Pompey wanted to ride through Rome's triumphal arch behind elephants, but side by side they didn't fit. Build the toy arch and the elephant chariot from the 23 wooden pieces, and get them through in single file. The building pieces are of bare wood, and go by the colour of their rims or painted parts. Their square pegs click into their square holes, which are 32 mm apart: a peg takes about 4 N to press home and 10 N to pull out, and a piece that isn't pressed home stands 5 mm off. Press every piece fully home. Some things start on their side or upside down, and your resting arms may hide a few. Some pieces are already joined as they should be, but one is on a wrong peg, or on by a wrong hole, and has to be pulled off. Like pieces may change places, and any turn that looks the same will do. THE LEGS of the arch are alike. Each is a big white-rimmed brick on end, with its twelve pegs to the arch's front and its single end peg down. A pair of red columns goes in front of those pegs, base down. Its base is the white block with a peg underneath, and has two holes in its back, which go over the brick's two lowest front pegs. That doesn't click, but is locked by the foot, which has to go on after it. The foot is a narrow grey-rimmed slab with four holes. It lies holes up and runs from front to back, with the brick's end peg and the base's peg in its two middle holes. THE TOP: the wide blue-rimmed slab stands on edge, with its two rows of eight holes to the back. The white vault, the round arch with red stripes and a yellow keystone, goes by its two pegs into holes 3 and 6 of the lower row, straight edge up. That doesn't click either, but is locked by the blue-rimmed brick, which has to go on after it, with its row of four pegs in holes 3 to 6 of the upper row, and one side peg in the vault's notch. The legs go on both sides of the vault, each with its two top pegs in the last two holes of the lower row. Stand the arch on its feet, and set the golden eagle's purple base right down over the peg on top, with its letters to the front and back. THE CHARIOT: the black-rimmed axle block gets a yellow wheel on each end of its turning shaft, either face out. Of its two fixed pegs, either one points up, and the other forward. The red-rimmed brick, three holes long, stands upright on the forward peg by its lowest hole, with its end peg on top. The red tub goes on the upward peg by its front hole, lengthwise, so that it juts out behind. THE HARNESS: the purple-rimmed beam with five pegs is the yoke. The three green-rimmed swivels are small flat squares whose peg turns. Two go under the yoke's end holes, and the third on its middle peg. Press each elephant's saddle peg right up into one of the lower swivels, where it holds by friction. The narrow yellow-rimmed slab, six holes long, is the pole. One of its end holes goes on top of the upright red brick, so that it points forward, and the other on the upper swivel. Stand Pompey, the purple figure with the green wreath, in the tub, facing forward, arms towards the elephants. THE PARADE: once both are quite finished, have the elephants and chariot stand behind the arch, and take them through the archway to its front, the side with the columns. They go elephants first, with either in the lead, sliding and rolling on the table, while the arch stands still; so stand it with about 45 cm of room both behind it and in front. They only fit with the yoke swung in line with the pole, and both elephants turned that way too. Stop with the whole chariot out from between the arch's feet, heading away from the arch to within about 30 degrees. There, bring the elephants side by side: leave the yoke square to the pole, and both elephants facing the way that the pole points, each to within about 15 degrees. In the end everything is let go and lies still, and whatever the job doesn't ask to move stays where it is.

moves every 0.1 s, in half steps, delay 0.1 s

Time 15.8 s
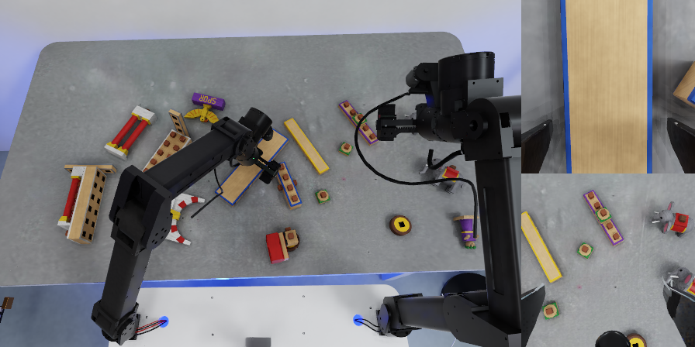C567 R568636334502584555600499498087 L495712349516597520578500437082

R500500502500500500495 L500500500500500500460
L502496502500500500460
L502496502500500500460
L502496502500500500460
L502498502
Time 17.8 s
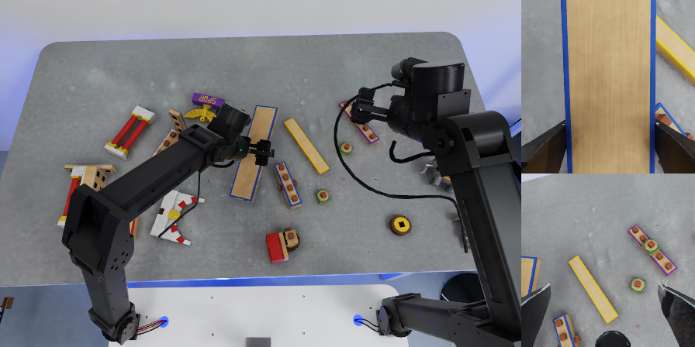C567 R553637344485569570596528493080 L496694350543582537589469467063

R433526537521506543500 L517468518508478455490
R435528529519504543500 L517464518506480454490
R436530523517502543500 L515460517506482452490
R438530511517500545500 L511456515506484452490
R438532503515498544500 L510456510506486452490
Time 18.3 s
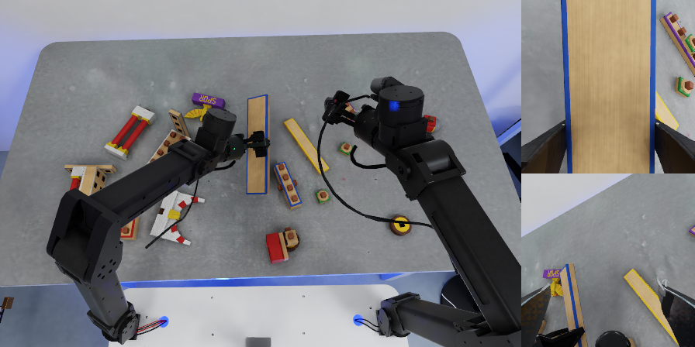C567 R539647350468552579582558496080 L499690353559565548579442481063

R440532493515496546500 L509454506506488452490
R443532488513496546500 L507452504507490450490
R447534480511494545500 L504448501505492450490
R448532475511492545500 L500446498505494450490
R452534467509490545500 L498446491505496450490
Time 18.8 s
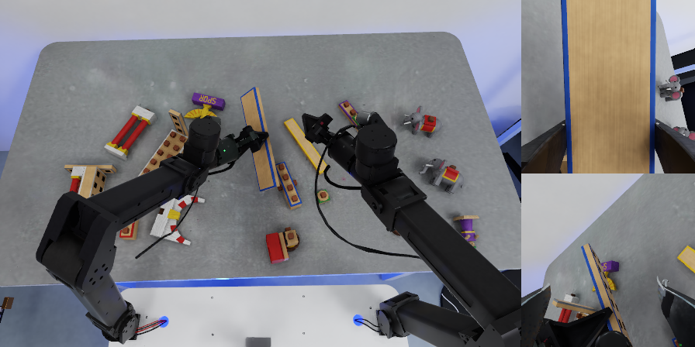C567 R526657347451532581558582503080 L499684354572542555557418489063

R453536463509488545500 L497448487505498450490
R457538460507488542500 L495450485505502450490
R461534461506488540500 L493450484506504452490
R477514475504492528500 L496462489507504467490
R482512478506492522500 L497476487504506472490
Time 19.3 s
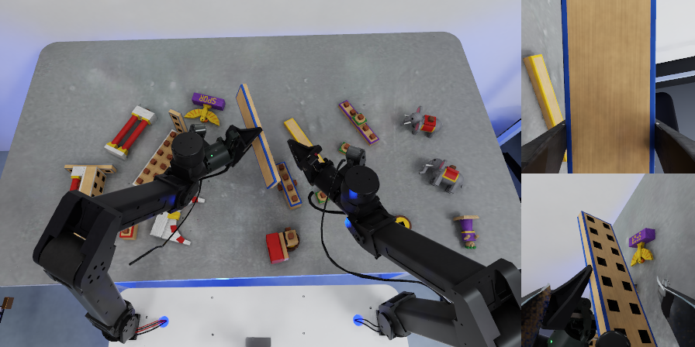C567 R516668338437512577530595510080 L498676352581515557525404490063

R482518478504492519500 L497484487504508472490
R480528477500490518500 L496488489504508472490
R485514483501494515500 L498486491505506478490
R486508489502494511500 L496486489504506482490
R485508493502496509500 L496492489503506484490
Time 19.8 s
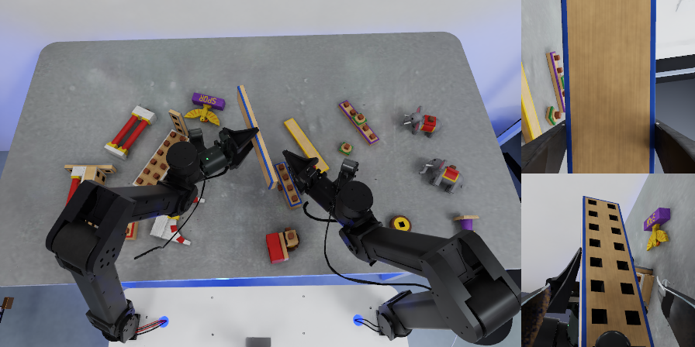C567 R512673335432502573516598512080 L498675350584501554507401490063

R485510495500496508500 L496498489503506484490
R487510493500496508500 L496498489505506487490
R487508493500496508500 L496496489505506487490
R487508493501496506500 L496494489505506487490
R487508493499496506500 L496496489504506489490
